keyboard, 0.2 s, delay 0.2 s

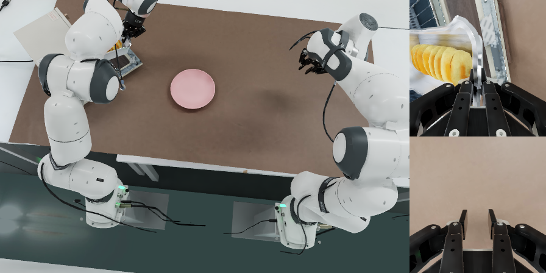R 429 1026 650, -23 97 13, 84 26 -47, 30. L -332 1045 802, -51 84 -20, 77 55 32, 11. Camera 1166, 1 95 32, 100 -1 0

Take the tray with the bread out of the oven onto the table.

R> x1 L> x1
